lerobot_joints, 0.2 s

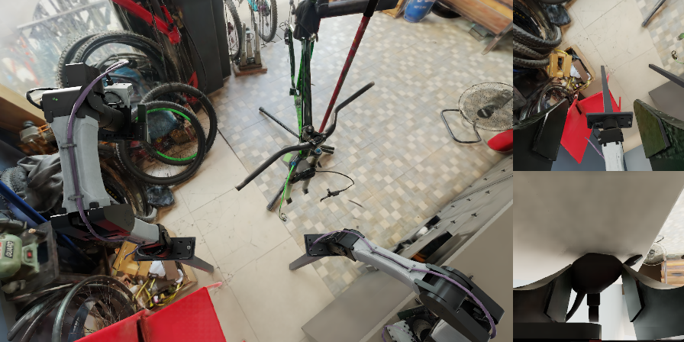R joints -141 133 66 -14 -23 114, -252 -638 924, 12 -40 -91, 95 30 0, 62. L joints 11 86 109 -87 6 11, 277 350 1324, 46 -2 -89, -3 -100 1, 87. Camera -138 -6 1908, 45 -3 -89, -3 -100 1
{"right_j1.pos": -141.1, "right_j2.pos": 132.6, "right_j3.pos": 66.4, "right_j4.pos": -14.3, "right_j5.pos": -22.6, "right_j6.pos": 113.5, "right_grip.pos": 71, "left_j1.pos": 10.7, "left_j2.pos": 85.9, "left_j3.pos": 109.0, "left_j4.pos": -86.7, "left_j5.pos": 6.1, "left_j6.pos": 10.9, "left_grip.pos": 100}

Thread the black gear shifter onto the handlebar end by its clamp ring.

{"right_j1.pos": -140.6, "right_j2.pos": 127.0, "right_j3.pos": 66.5, "right_j4.pos": -19.8, "right_j5.pos": -22.4, "right_j6.pos": 113.0, "right_grip.pos": 25, "left_j1.pos": 10.7, "left_j2.pos": 85.9, "left_j3.pos": 109.0, "left_j4.pos": -86.7, "left_j5.pos": 6.1, "left_j6.pos": 10.9, "left_grip.pos": 100}
